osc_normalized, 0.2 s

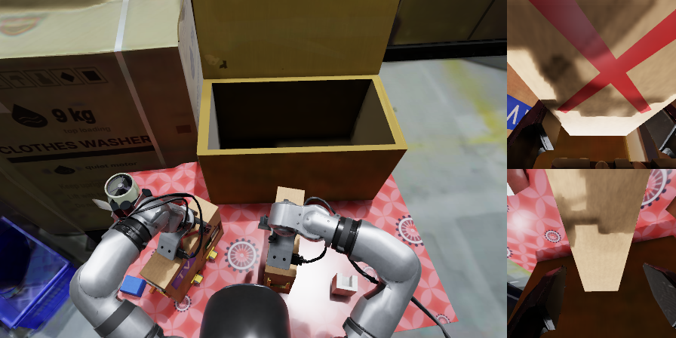R 287 -71 216, 29 -9 -95, 22 97 -2, 80. L 326 154 158, 33 -17 -93, 46 89 0, 72. Camera 3 0 899, 55 1 -83, 0 -100 0

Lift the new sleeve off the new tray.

[-0.015, -0.014, -0.024, 0.024, 0.062, 0.053, -1.00, 0.000, 0.000, 0.000, 0.000, 0.000, 0.000, 0.22]
